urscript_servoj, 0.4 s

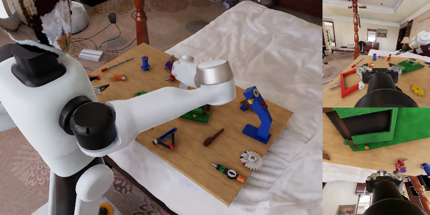R joints -147 -69 90 80 -63 7 -25, 709 21 172, 70 33 -64, -44 90 -1, 16. L joints 120 -77 -44 -132 -24 -9 3, 340 286 198, 99 -3 -13, -2 -100 9, 101. Camera -198 -616 1003, 52 49 -70, 69 -72 0
servoj([-2.5606, -1.1978, 1.5643, 1.3944, -1.0986, 0.1198, -0.4438]) # right
rq_move(215) # right
servoj([2.0906, -1.3360, -0.7727, -2.3015, -0.4218, -0.1636, 0.0514]) # left
rq_move(0) # left

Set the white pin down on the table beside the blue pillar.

servoj([-2.5130, -1.1963, 1.5820, 1.5687, -1.0683, 0.1121, -0.5664]) # right
rq_move(255) # right
